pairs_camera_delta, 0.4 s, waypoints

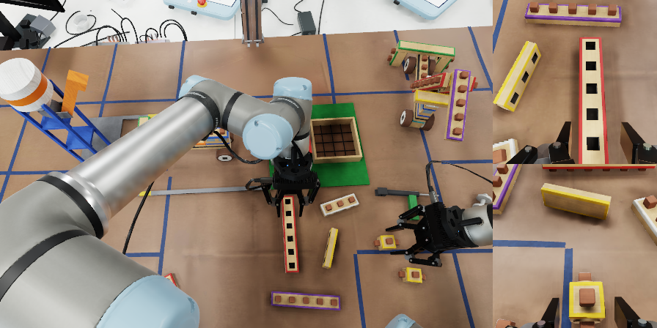R 356 189 772, -58 35 73, -3 -91 41, 51. L 106 119 784, 5 86 52, -100 3 4, 47. Camera 828, -5 -41 -91

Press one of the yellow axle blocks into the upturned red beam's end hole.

R: position x=-5 y=+3 z=+5 rotation rx=-0.1 ry=-0.9 rz=-0.5 grip=+1 | L: position x=+0 y=+0 z=+1 rotation rx=+0.0 ry=+0.1 rz=+0.3
